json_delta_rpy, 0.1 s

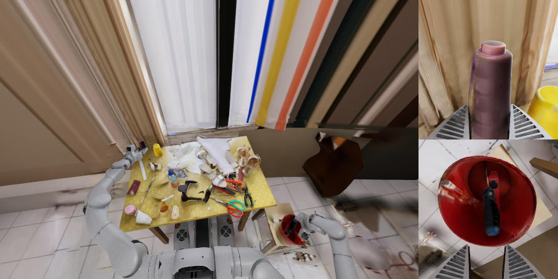R 220 -642 3, 29 -24 -93, 64 77 0, 45. L 831 459 127, 89 -12 -45, -14 -99 -1, 50. Camera -77 -61 1121, 69 -3 -72, -6 -100 -3

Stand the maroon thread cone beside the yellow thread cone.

{"right": {"grip": 0.38}, "left": {"position": {"x": 5.4, "y": 5.5, "z": -1.6}, "rotation": {"roll": -0.8, "pitch": -2.5, "yaw": 2.6}, "grip": 0.27}}
